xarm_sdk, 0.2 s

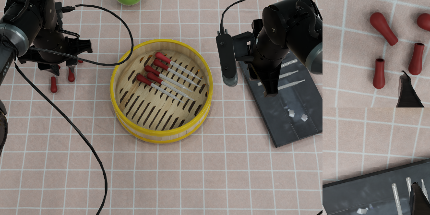R 335 -171 110, 8 4 -100, 99 7 8, 18. L 387 222 55, -1 -1 -100, 13 -99 1, 28. Camera -14 6 865, 35 1 -94, -3 -100 -2
right.set_servo_cartesian([334.7, -170.5, 109.9, 175.4, -2.0, 94.5])
right.set_gripper_position(156)
left.set_servo_cartesian([387.0, 221.5, 54.6, 179.5, 0.7, 7.6])
left.set_gripper_position(241)

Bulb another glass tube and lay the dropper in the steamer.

right.set_servo_cartesian([335.3, -236.8, 85.5, 178.5, 0.4, 107.7])
right.set_gripper_position(161)
left.set_gripper_position(248)
